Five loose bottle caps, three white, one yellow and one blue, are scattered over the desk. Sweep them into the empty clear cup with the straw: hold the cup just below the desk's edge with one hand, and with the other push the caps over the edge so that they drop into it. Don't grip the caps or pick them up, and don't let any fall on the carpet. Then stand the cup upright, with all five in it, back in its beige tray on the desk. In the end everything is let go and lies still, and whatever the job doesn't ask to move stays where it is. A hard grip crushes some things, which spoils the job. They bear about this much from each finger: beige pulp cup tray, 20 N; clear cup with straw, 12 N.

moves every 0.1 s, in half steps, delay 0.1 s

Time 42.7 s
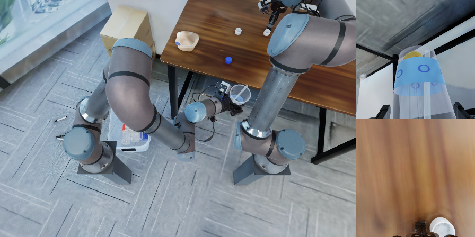C564 R610705481500600500456500410000 L567723390573547550448490585082

R451498404
R451498404
R451498404
R451498402
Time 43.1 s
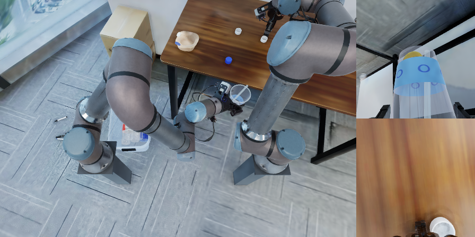C564 R605704471500600500456500410000 L567723390573547550448490585082

R451498402
R451498402
R451498402
R451498404
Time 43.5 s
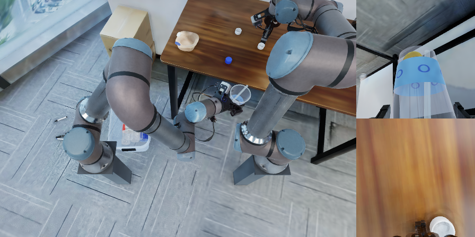C564 R598704458500600500456500410000 L567723390573547550448490585082

R451500404
R451500404
R451500404
R451500404
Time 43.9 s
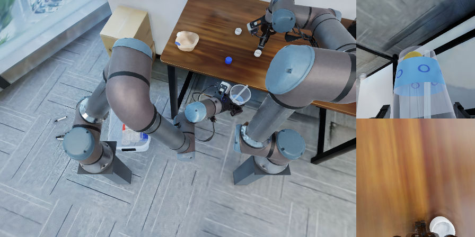C564 R593704446500600500456500410000 L567723390573547550448490585082

R451498402
R451498402
R451498402
R451500402
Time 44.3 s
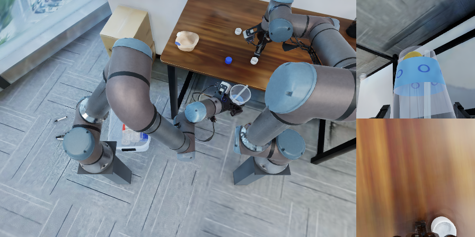C564 R587704435500600500456500410000 L567723390573547550448490585082

R453500402
R453500402
R453500402
R451500402
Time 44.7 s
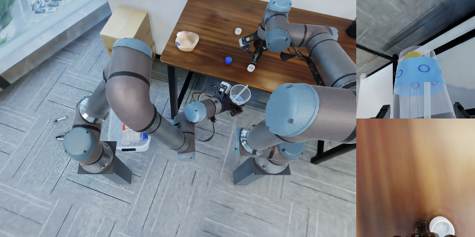C564 R581704423500600500456500410000 L567723390573547550448490585082

R453500406
R455500410
R460500419
R465502431
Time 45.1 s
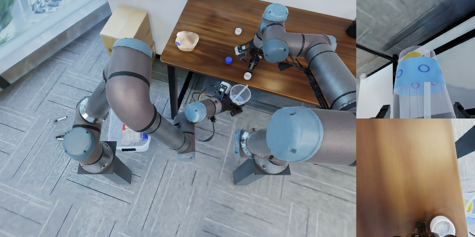C564 R576704412500600500456500410000 L567723390573547550448490585082

R470502439
R473502444
R475500448
R475500450
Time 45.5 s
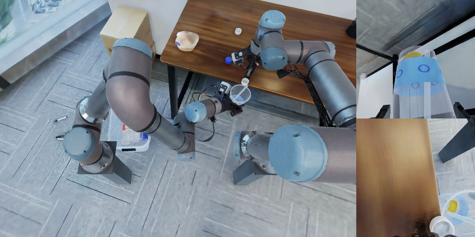C564 R572704405500600500456500410000 L567723390573547550448490585082

R481500464
R486500475
R493500485
R495500490
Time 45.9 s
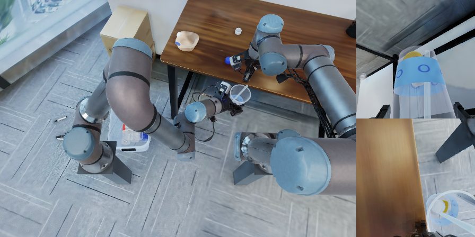C564 R570704401500600500456500410000 L567723390573547550448490585082

R497500494
hold
hold
hold
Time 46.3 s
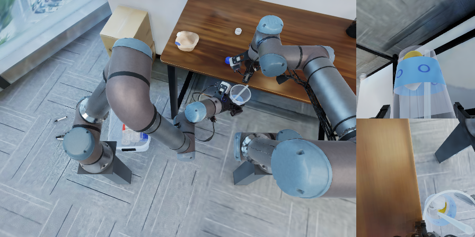C564 R570704400500600500456500410000 L567723390573547550448490585082

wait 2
R499484506 L488500503500496500500
R497470512 L477500508500492500500
R487446537 L453500514500484500500
R479426560 L436498520500480498500
R463436604500494500500 L416498528500474500500
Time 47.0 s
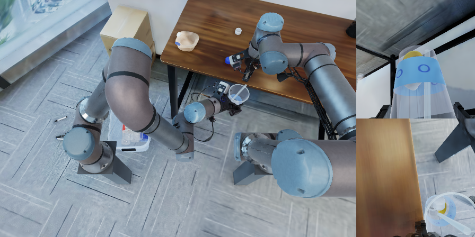C564 R569700403500600500456500410000 L563723391571547553445490583082

R451454641500490500500 L402498531500470500500
R440474672500488500500 L399496534500468500500
R433488691500486500500 L397498534500468500500
R433498687500486500500 L410498528500474500500
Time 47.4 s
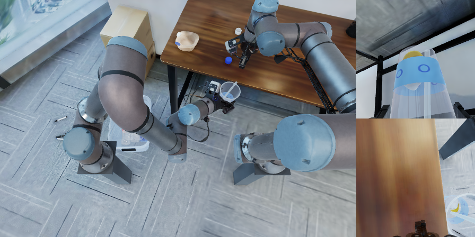C564 R563695419500600499460499408000 L552723395563547561435490575082

R436502679500486500500 L424498523500478500500
R447504648502488500500 L447498515500484500500
R457504619502490500500 L467498509500490500500
R471502581502494500500 L482500506
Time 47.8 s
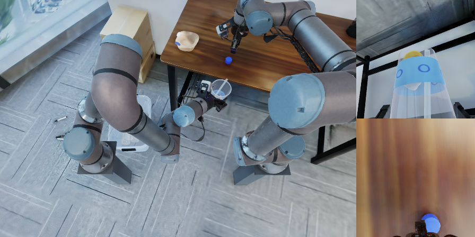C564 R556695439500600499465499406000 L543722398558547566429490569082

R483500550 L492500503
R491500529
R495500514
R499500508
